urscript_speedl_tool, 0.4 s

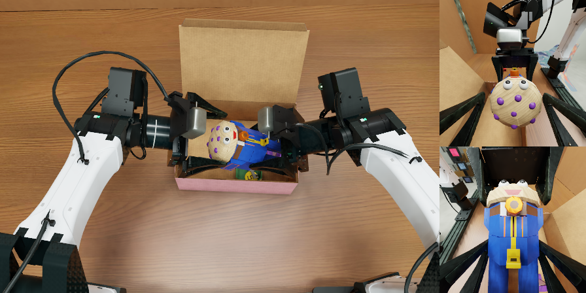R 69 703 260, -87 50 0, 1 3 100, 66. L 3 668 263, 97 25 -1, -1 -1 -100, 87. Camera 902, 0 94 35, 100 0 0

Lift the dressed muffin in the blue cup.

speedl(in_tool([0.000, 0.000, 0.000, 0.00, 0.00, 0.00]), a=5) # right
rq_move(184) # right
speedl(in_tool([0.001, 0.002, 0.000, 0.01, 0.00, 0.01]), a=5) # left
rq_move(0) # left
